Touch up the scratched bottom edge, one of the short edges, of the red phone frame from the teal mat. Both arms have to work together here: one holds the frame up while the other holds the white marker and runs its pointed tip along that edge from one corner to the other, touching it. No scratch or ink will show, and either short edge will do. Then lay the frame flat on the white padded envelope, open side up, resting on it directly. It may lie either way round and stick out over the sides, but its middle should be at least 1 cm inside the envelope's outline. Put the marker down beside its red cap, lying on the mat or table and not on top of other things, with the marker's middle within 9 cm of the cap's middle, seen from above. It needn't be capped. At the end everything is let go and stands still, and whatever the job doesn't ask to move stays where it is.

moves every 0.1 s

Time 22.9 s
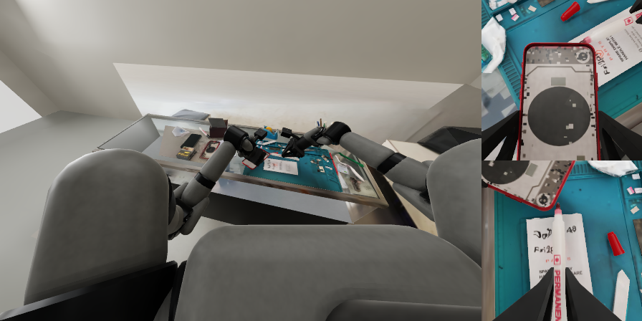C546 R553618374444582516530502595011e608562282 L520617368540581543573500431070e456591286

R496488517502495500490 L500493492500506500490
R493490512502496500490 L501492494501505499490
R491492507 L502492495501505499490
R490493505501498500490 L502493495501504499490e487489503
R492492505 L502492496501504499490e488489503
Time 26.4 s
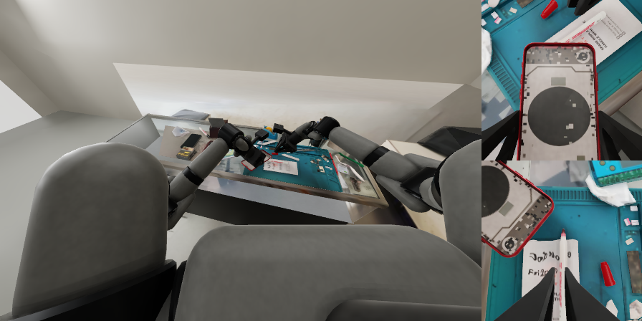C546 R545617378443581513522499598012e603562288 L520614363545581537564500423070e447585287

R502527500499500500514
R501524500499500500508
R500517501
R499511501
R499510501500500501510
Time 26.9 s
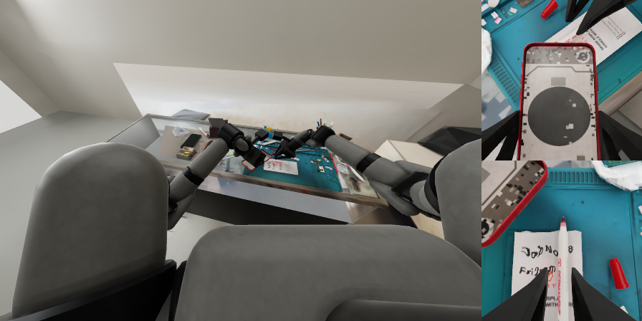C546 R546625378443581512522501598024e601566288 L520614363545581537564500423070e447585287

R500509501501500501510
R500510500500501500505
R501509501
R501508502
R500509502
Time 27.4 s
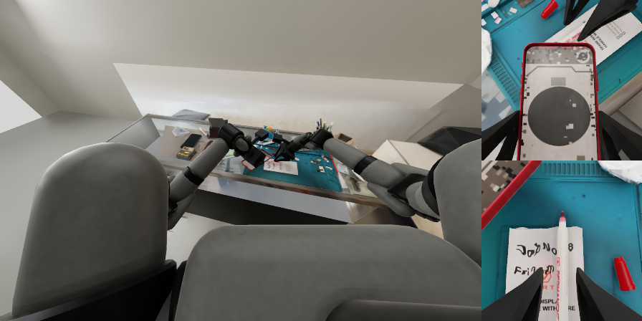C546 R546629378443581512522501598031e600568288 L520614363545581537564500423070e447585287

R500507501
R499503501
hold
hold
hold
hold
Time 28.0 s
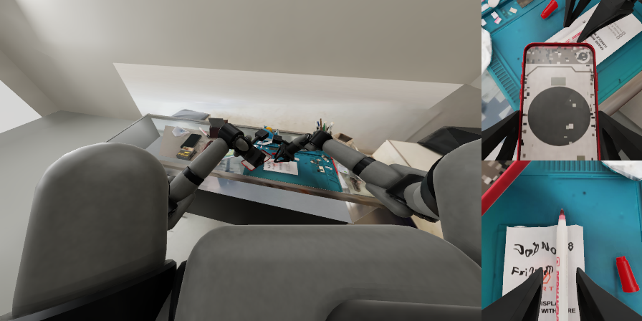C546 R546631378443581512522501598031e600568288 L520614363545581537564500423070e447585287

hold
hold
hold
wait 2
R500502501
R501505502501499500500
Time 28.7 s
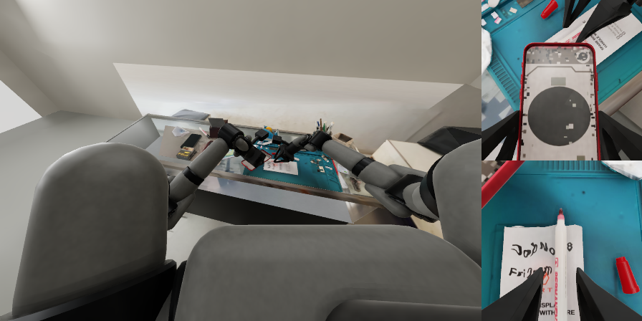C546 R546631378443581512522501598031e599569288 L520614363545581537564500423070e447585287

R501507501
R500507500
R499504500
hold
R500499501500500500469
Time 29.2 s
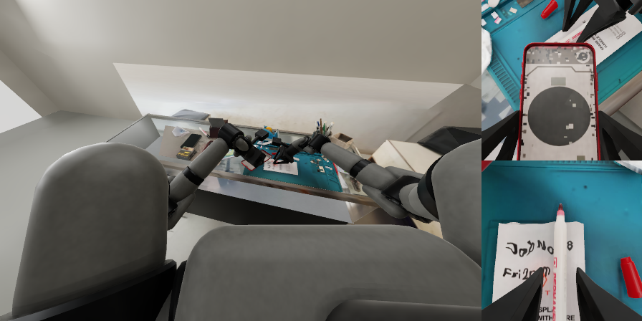C546 R546634379443581512521500598031e598570288 L520614363545581537564500423070e447585287

R500499501500500500469
R500499500500500500483
R500499500500500500490
R500499500500500500490
R500499500500500500490
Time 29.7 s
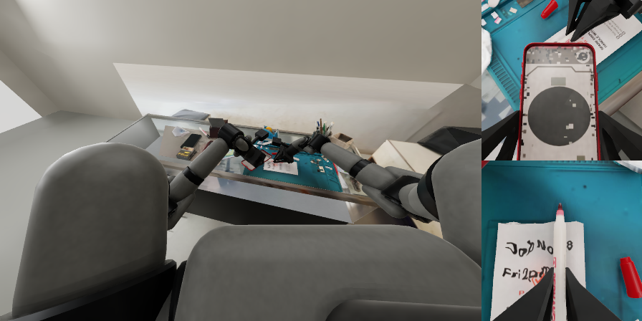C546 R546634379443581512521500598010e599570288 L520614363545581537564500423070e447585287

R501492501
R502484501
R503474502
R507466503
R506463502500501500490
R503464501
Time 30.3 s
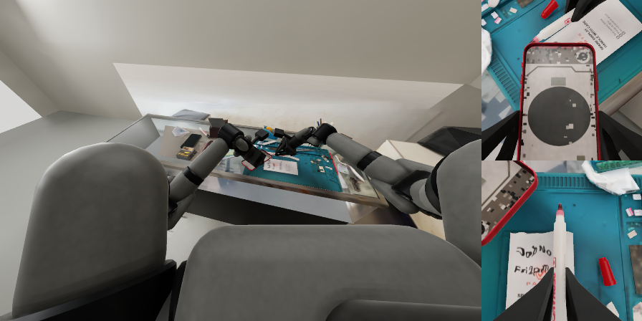C546 R547621380443581514522499598010e601565288 L520614363545581537564500423070e447585287

R499474497
R496481495499501500490
R497491495
R501497498
R503500499
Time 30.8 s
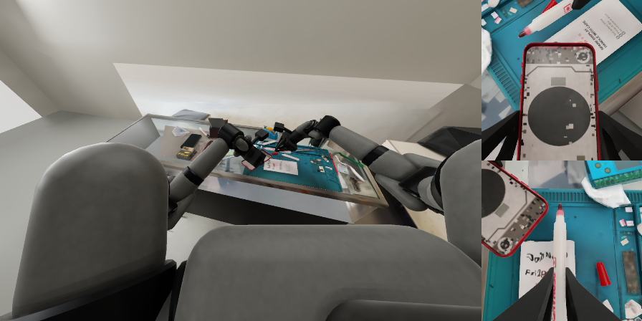C546 R545614379442580514522499597011e603562288 L520614363545581537564500423070e447585287

R502500499
R503500499
R502500499
R502499499
hold
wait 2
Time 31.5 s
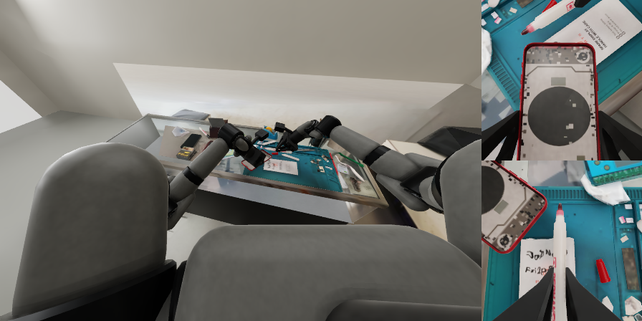C546 R546614379443581514523500597011e603562288 L520614363545581537564500423070e447585287

hold
R497502498
R495504496
R492504493
R491503492
R495503493
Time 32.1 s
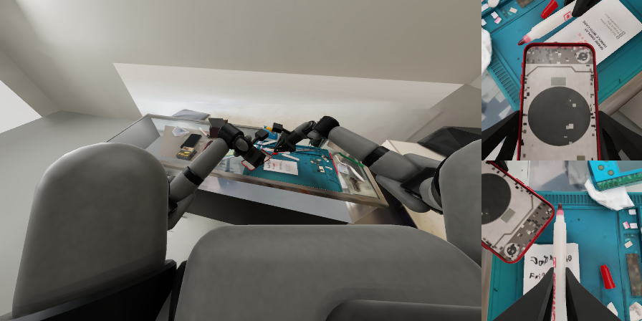C546 R543614378443581515523499597011e603562287 L520614363545581537564499423070e447585287

R498503494
R501503492
R503503491
R505503488
R505503487 L499498501
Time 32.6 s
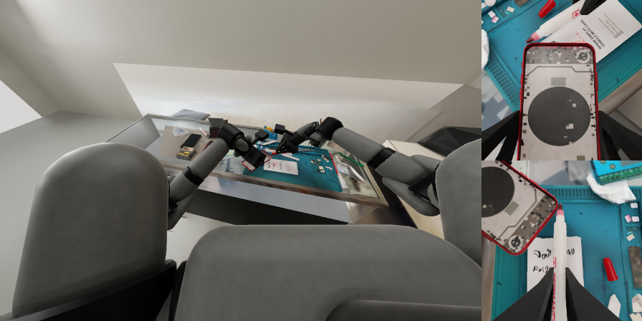C546 R545614376444581515524498597010e605561286 L521614362546581537564499423070e447585287

R505503487 L500498501
R505502487 L499499501
R505501487 L500498501
R505500488 L500498501
R504501489
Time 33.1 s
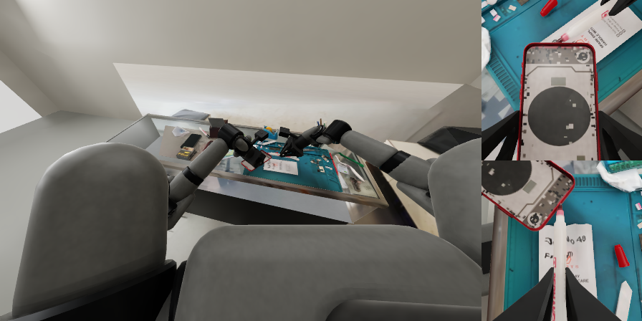C546 R549615370444581515524499597010e610560281 L520614362545581537564499423070e447585287

R503501490
R502501491
R500501493
R499501494
R500501493
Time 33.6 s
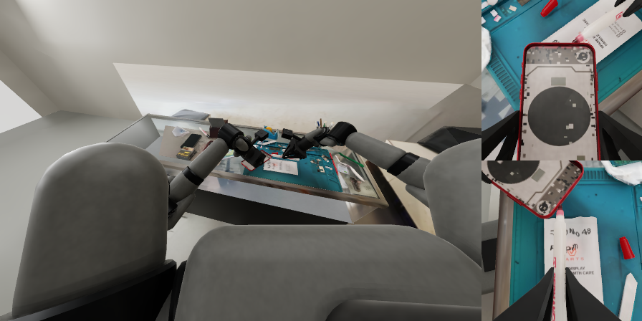C546 R552615367444581515524499597010e612558278 L520614363545581537564499423070e447585287

R501500492
R500501493
R497501495
R497500498
R497499499
R497499499
R497499499
R497499499
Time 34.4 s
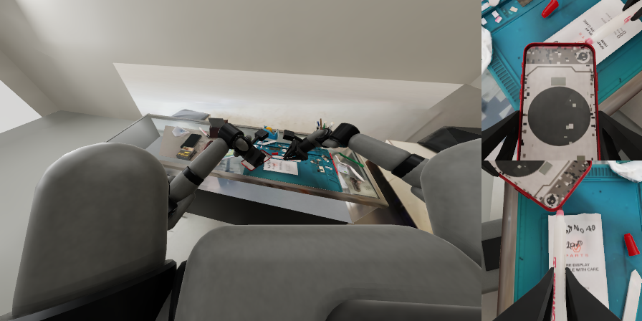C546 R553615365443581514524500597010e613558277 L520614363545581538564500424070e447585287

R497499499
R498499499
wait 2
R501499496
R502499493
R506500494
R511500498
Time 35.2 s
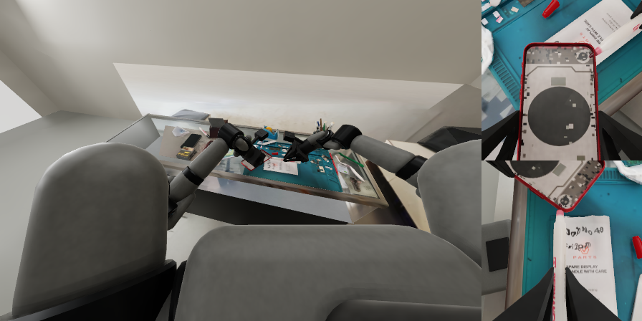C546 R552615362441580513522501598010e615557275 L520614363545581538565500424070e447585287

R514500497 Le495493502
R517500494 Le494492502
R525499495 L502502503501504501490
R533498499 L508505503500508501490
R540498507500501497490 L514505503500512501490
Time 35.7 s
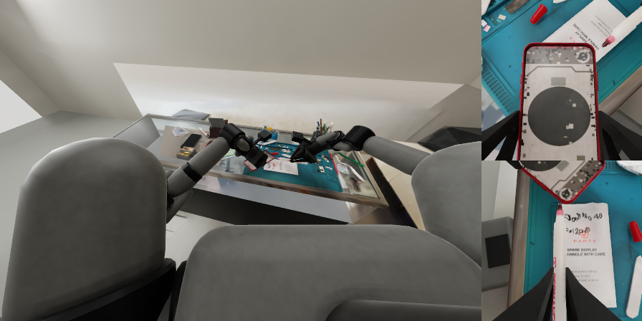C546 R561614361441580513522500598011e618553271 L524615363549580534557500418070e445580290

R542500511 L514501507501512501490
R541499515 L513501506500512501490
R540498517 L514502506500512500490
R538498517 L516502506501512500490
R535496518 L517502505501512500490
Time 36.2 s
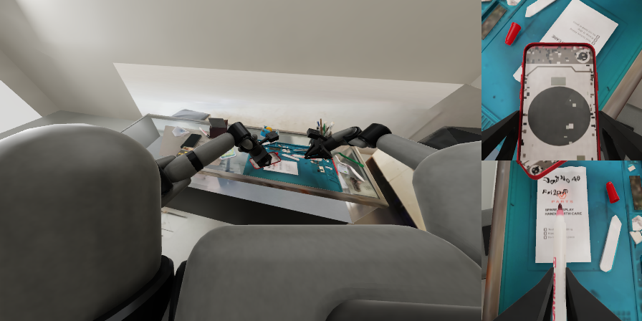C546 R579614367442581513522501598011e617553272 L532617365554581522537500407070e447570297

R533496518500500499490 L522501505500515500490
R530497517 L524502507500518500490
R516497510 L526502508501519499490
R506497504 L527502507501518499490
R502498502 L528504506500518499490
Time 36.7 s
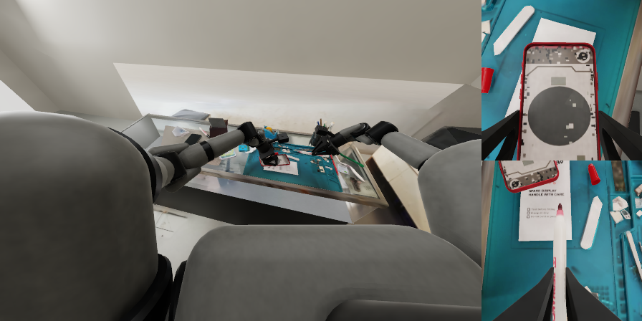C546 R588614372442581513522501598011e615555275 L544621368559581504505501400070e456563304

R502498502 L529505506500519499490
R502498502 L524510505500516499490
R503498501 L519514503500511499490
R503499501 L514514502500508499490
R503499500 L511509503500505499490
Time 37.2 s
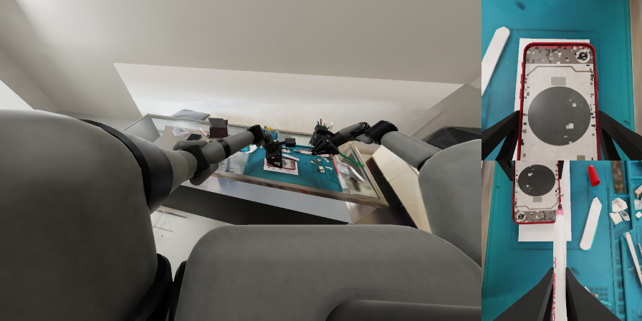C546 R588613372443581512522500598011e615555276 L553627370557582491482502402070e469562307

R502499501 L507508502
L504507501
L501508501499500498490
L500507502
L501505502
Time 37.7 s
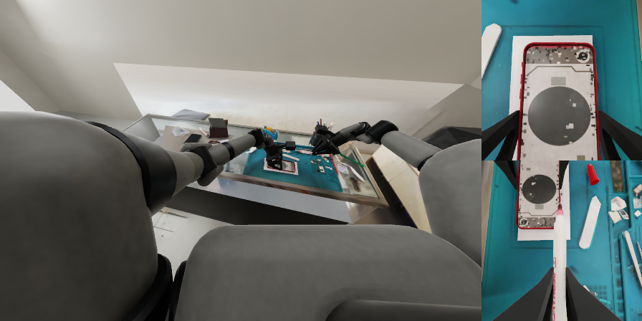C546 R588613372443581513522500598011e615555276 L554632370556582489479501402070e473563307

L502505501
L502505501
L501503502
L500502502
L499501502
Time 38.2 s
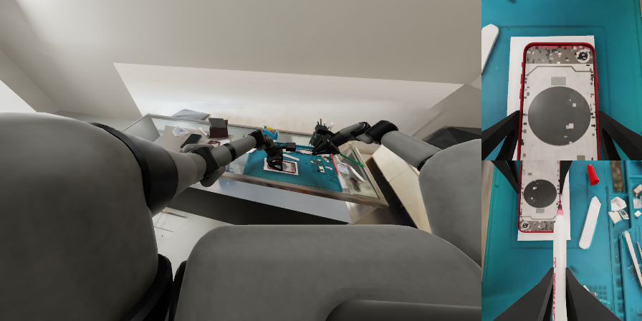C546 R588613372443581513522500598011e615555276 L555634370557582488478501402070e475564307

L499501501
L499501501
L499501501
hold
hold
hold
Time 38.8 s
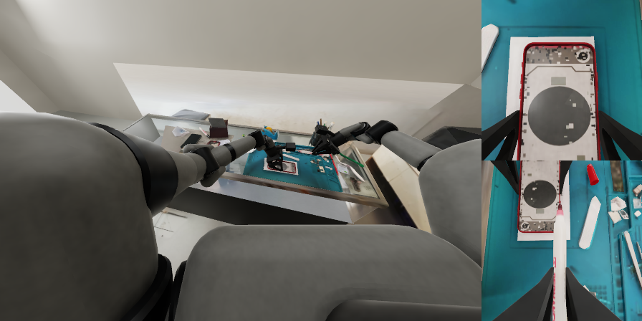C546 R588613372443581513522500598011e615555276 L555634370558581488479501402070e475564307

hold
hold
hold
L499498501500500500514
L499498501500500500512
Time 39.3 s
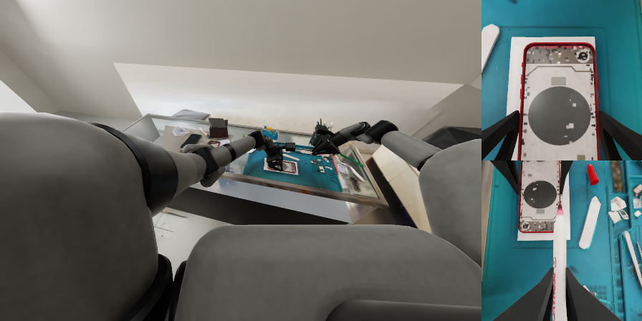C546 R588613372443581513522500598011e615555276 L555634370558581488479501402076e474563307

L497485501500500500509
L495473501
R492500503 L484469503500499501500
R485502506 L475471504500498501500
R479502508 L468478503500497502500
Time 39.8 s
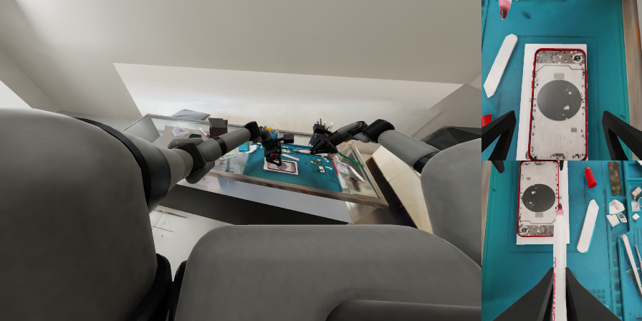C546 R586613374443581512522501597010e614556277 L550622371560580490482502402080e465560307

R472505509500500500490 L463486503499496502500
R467505512 L462491502499496502500
R463503514501501501490 L461493503499495502500
R474501510 L473495503500496501500
R475502510 L474494503500497501500
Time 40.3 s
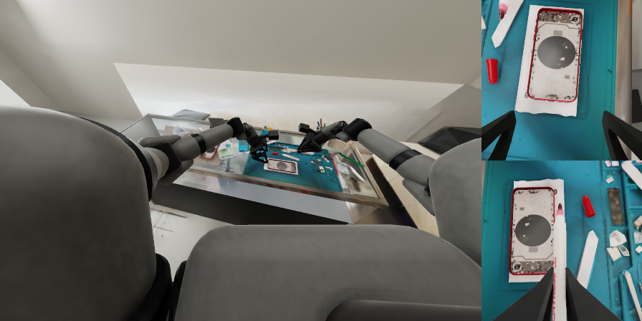C546 R573615378442581513524502597010e609559282 L534619372559581493487500401080e453557304

R471504513501501499490 L470491503500496500500
R463505515 L463489505500495500500
R474503509 L472493505500496501500
R476503510501501500490 L473493504500496501500
R472504513501502500490 L472489502500496500500
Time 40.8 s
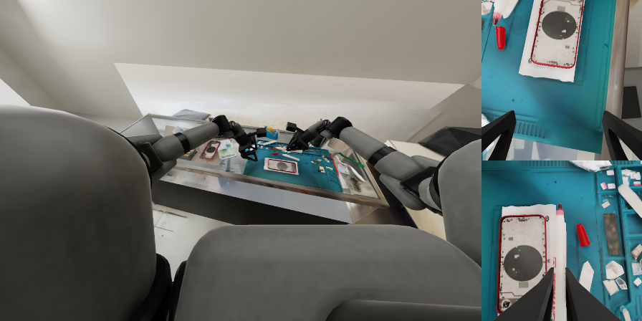C546 R560618384444581514526501597010e602563289 L519616372559580496494500400080e443554300

R463505514501501501490 L464488505500495500500
R473503508 L472493505500496501500
R477506508501501500490 L474493503500497500500
R477511511 L473489501500497499500
R469514511500501500490 L465488504501496500500
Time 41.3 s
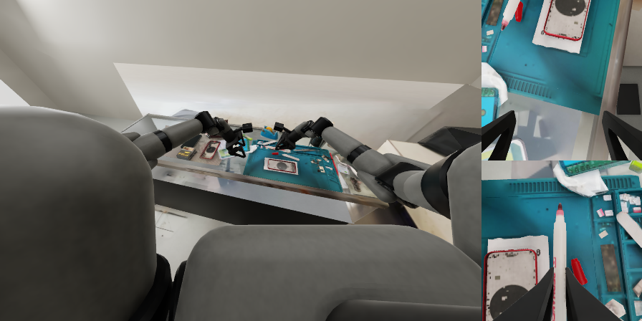C546 R548621389444581516528500596010e595565294 L506612375560580501501500400080e435551296

R476508506 L475494502500497501500
R485511505 L483495500499498500500
R491517506 L488493499
R492521504 L486493500500499500500
R489517501 L487495500
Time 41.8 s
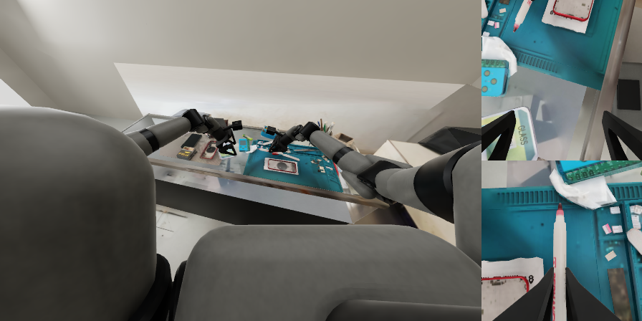C546 R540628392444581515528501596010e587568298 L494610376559581504506501400080e431548293

R492513501 L495496499
R496511501 L500497500
R498510501 L502497499
R498509501 L502497499
R498508501 L502497499
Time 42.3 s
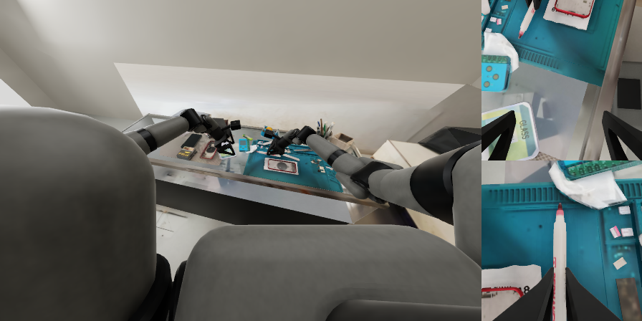C546 R539633392444581515528501596010e584570299 L493610376559581505506501400080e430548292

R498508501 L502497499
R498509501 L501498499
R499506500
R499503500
hold
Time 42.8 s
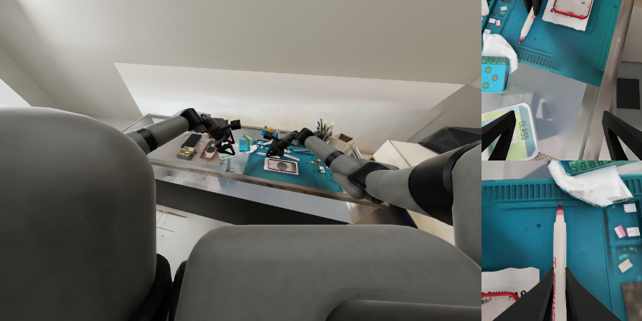C546 R538635393444581515528501596010e583570299 L493609376559581504506501400080e430548292

hold
R499501500501501500514
R500501501501501500513
R500501499500500500511
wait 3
R502491499
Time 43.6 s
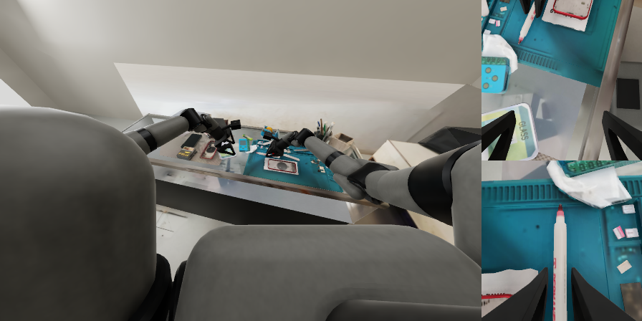C546 R538635393444581516528500596022e584570299 L493609376559581504506501400080e430548292

R503481499
R509469495
R516461492
R525461486
R532467480
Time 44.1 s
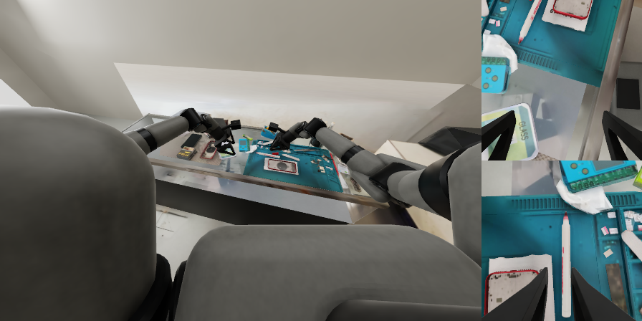C546 R543619389443580517528499596022e594566294 L493609376559581504506501400080e430548292

R535474476
R536478475
R529484479
R523487484
R511493490
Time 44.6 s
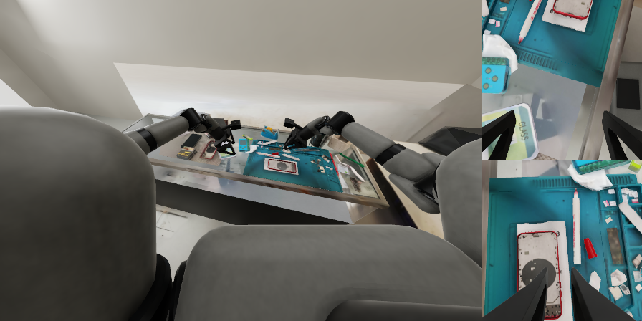C546 R556610380444581517528499596022e607560285 L493609376559581504506501400080e430548292

R504497496
R500499497
R499499498
R499499498
R500499498
hold
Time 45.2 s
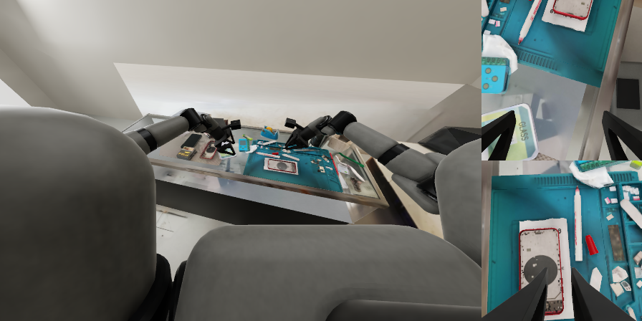C546 R556610379444581516528500596022e607559285 L493609376559581504506501400080e430548292

hold
hold
hold
hold
hold
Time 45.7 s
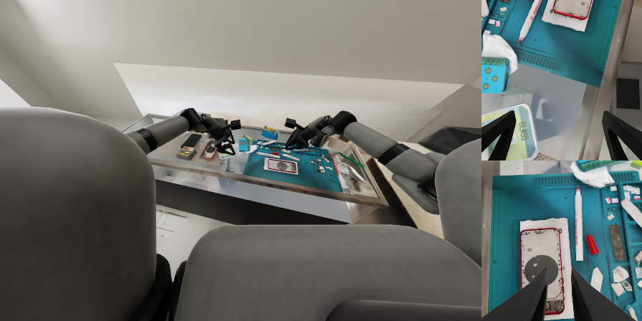C546 R557610379444581516528500596022e607559285 L493609376559581504506501400080e430548292

hold
hold
hold
hold
hold
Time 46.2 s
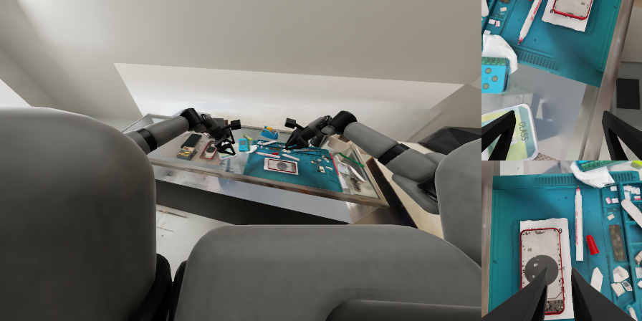C546 R557610379444581516528500596022e607559285 L493609376559581504506501400080e430548292

hold
hold
hold
hold
hold
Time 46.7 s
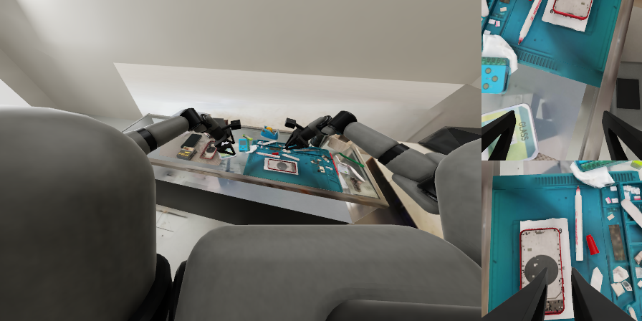C546 R557610379444581516528500596022e607559285 L493609376559581504506501400080e430548292

done
